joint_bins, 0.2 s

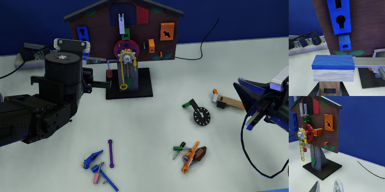R joints -11 95 21 85 -49 7, 368 -239 187, 77 63 9, 63 -77 0, 16. L joints -29 93 57 16 -28 1, 457 147 182, 93 1 -37, -5 -99 -16, 20. Camera -43 22 618, 68 -6 -73, -9 -100 0

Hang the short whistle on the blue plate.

128 128 128 128 128 128 42 124 137 122 182 124 131 0
